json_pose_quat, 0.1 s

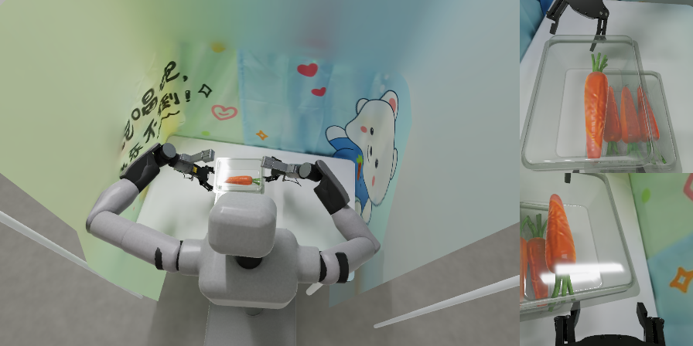R 471 -32 157, 39 62 -68, 92 -20 34, 70. L 404 198 143, 3 -63 -78, -100 -5 0, 70. Camera -194 -33 1319, 48 3 -87, 7 -100 1
{"right": {"position": [0.471, -0.032, 0.157], "rotation": [0.105, -0.670, -0.625, -0.387], "gripper": 0.070}, "left": {"position": [0.404, 0.198, 0.143], "rotation": [0.228, 0.683, -0.650, 0.242], "gripper": 0.070}}

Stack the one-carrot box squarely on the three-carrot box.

{"right": {"position": [0.451, -0.032, 0.156], "rotation": [0.107, -0.672, -0.624, -0.384]}, "left": {"position": [0.385, 0.198, 0.142], "rotation": [0.233, 0.679, -0.655, 0.237]}}
